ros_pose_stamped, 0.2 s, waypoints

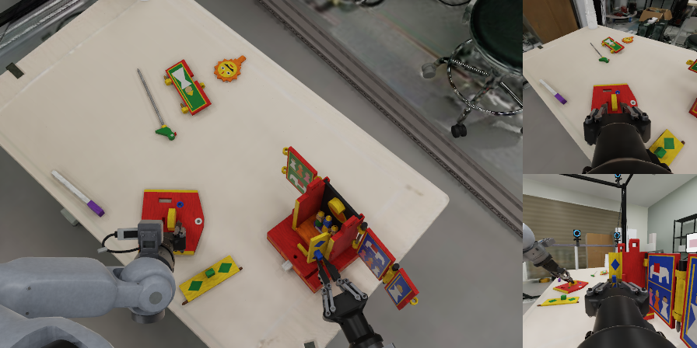R 446 199 115, 30 95 0, 95 -30 -1, 11. L 288 485 33, 46 49 -74, 73 -68 0, 35. Camera 106 -6 1335, 28 31 -91, 74 -67 0
right_pose: {position: {x: 0.4464, y: 0.1988, z: 0.1154}, orientation: {x: -0.570, y: -0.415, z: -0.569, w: 0.422}}
right_gripper: {position: 0.0105}
left_pose: {position: {x: 0.2880, y: 0.4855, z: 0.0325}, orientation: {x: -0.856, y: -0.372, z: -0.329, w: 0.144}}
left_gripper: {position: 0.0347}

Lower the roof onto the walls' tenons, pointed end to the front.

right_pose: {position: {x: 0.4464, y: 0.1988, z: 0.1154}, orientation: {x: -0.572, y: -0.416, z: -0.568, w: 0.421}}
right_gripper: {position: 0.0000}
left_pose: {position: {x: 0.2925, y: 0.4910, z: 0.0245}, orientation: {x: -0.856, y: -0.374, z: -0.329, w: 0.141}}
left_gripper: {position: 0.0362}
